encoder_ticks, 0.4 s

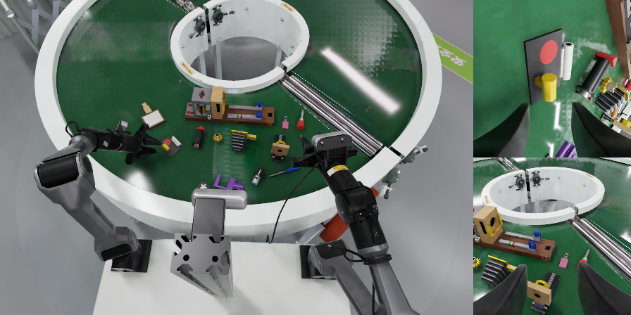R joints 16 41 -42 -1 28 1, 253 -227 291, 91 23 -36, 25 -97 2, 42. L joints 22 105 -55 -58 60 21, 350 263 56, 31 -67 -67, 49 -49 72, 35. Camera -145 -39 921, 47 1 -88, 4 -100 1
2232,2519,1571,2037,2363,2056,42,2299,3245,1417,1387,2734,2286,35

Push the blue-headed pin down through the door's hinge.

2232,2519,1571,2037,2363,2056,43,2279,3261,1422,1364,2712,2300,36
